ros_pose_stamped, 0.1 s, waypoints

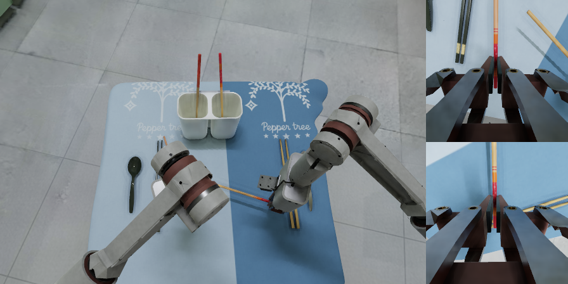R 503 -16 61, -1 1 -100, 94 -34 -1, 5. L 491 182 71, 0 0 -100, 29 -96 0, 4. Camera 370 145 718, 40 -4 -92, -4 -100 3
right_pose: {position: {x: 0.5025, y: -0.0158, z: 0.0606}, orientation: {x: -0.819, y: -0.574, z: 0.000, w: 0.004}}
right_gripper: {position: 0.0045}
left_pose: {position: {x: 0.4910, y: 0.1817, z: 0.0705}, orientation: {x: 0.989, y: 0.149, z: -0.002, w: 0.002}}
left_gripper: {position: 0.0045}

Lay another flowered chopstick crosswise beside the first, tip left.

right_pose: {position: {x: 0.5481, y: 0.0134, z: 0.0564}, orientation: {x: -0.730, y: -0.683, z: 0.003, w: 0.000}}
right_gripper: {position: 0.0000}
left_pose: {position: {x: 0.5027, y: 0.2055, z: 0.0739}, orientation: {x: 0.985, y: 0.171, z: -0.001, w: 0.002}}
left_gripper: {position: 0.0000}
